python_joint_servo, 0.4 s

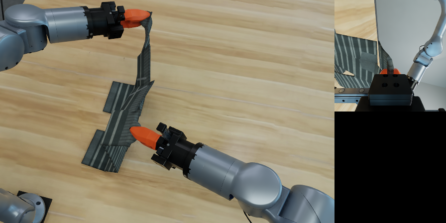R joints 69 91 -76 3 2 -96, 190 86 392, 32 90 -30, 1 31 95, 12. L joints -14 96 -90 16 -38 -62, 455 135 407, 55 -78 -31, 1 37 -93, 12. Camera 28 -7 918, 38 8 -92, 20 -98 0
right.servo_j([1.196, 1.587, -1.325, 0.045, 0.029, -1.682])
right.gripper.move(0.012)
left.servo_j([-0.245, 1.681, -1.572, 0.278, -0.655, -1.082])
left.gripper.move(0.012)

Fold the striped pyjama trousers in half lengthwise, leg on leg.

right.servo_j([1.179, 1.546, -1.331, 0.146, 0.037, -1.708])
right.gripper.move(0.000)
left.servo_j([-0.334, 1.709, -1.618, 0.323, -0.556, -1.066])
left.gripper.move(0.000)
